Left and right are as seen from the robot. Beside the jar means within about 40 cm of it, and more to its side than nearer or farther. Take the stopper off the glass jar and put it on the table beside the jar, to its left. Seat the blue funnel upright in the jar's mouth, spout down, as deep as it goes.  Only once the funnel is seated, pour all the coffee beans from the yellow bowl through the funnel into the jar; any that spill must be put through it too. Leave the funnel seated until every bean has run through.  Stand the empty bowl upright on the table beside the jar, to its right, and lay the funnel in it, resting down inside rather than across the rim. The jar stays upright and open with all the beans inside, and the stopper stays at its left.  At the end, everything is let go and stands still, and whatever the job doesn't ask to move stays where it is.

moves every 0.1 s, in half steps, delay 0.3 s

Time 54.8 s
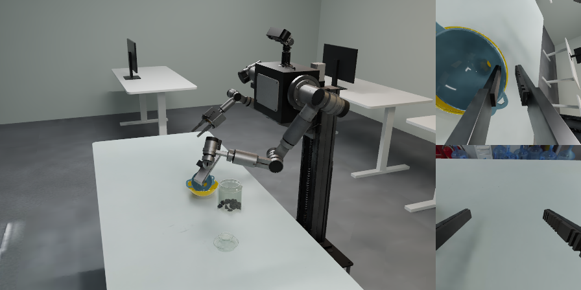C521 R469684788425560472465501594093e582666845 L489701693497555583554431548018e561665635

L501496492500500500507
L501490485500500500507
L501488481500500500507
L499486480500500500505
L499486478500500500505
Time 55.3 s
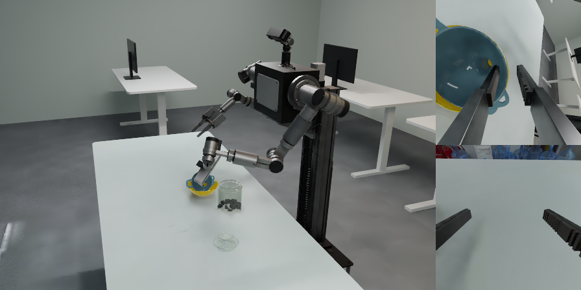C521 R469684788425560472465501594093e582666845 L490700691497555583554431548026e561665634

L501486479
L501486479500500500530
L501486479500500500529
L501488481500500500536
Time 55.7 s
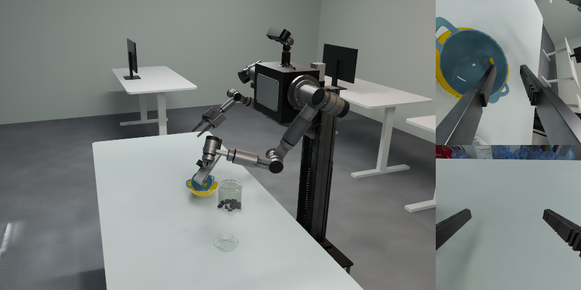C521 R469684788425560472465501594093e582666845 L490697687497555583554431548037e560664631

L500488483500500500523
L502494490500500500510
hold
hold
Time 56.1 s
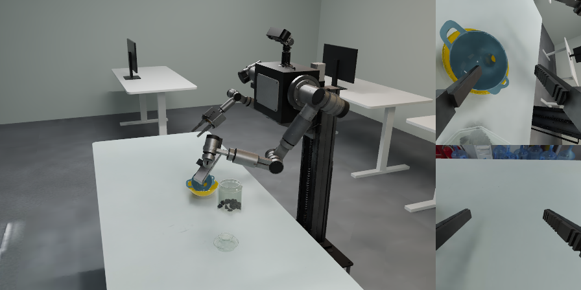C521 R469684788425560472465501594093e582666845 L490695683497555583554431548079e560664629

hold
L496468488e490490492
L494398459503500499500e470470476
L499354438e459456466
L506386449497500501500e469464474
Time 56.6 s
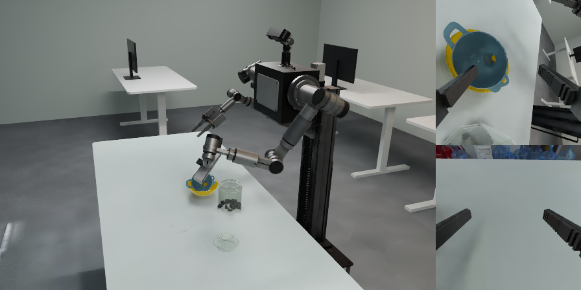C521 R469684788425560472465501594093e582666845 L490692682497555583553431548079e558662628

L503454480e487484489
L501492496
hold
hold
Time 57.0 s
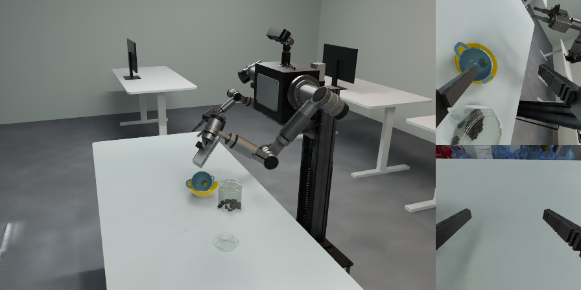C521 R469684788425560472465501594093e582666845 L490670673497555583554431548079e553656623

hold
hold
hold
hold
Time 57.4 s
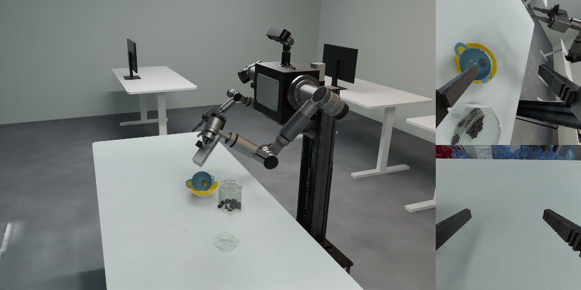C521 R469684788425560472465501594093e582666845 L490670672497555583554431548079e553656623

hold
hold
hold
hold
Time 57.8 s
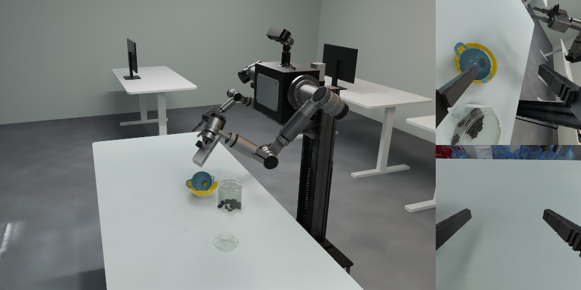C521 R469684788425560472465501594093e582666845 L490670672497555583554431548079e553656623

hold
hold
hold
hold
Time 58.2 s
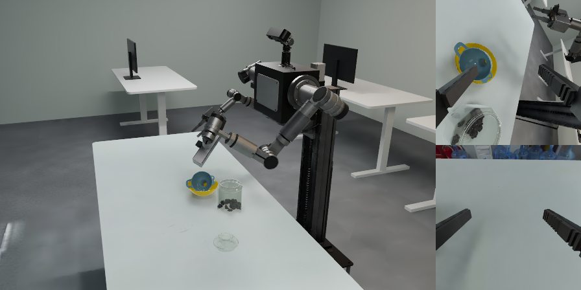C521 R469684788425560472465501594093e582666845 L490670672497555583554431548079e553656623

done
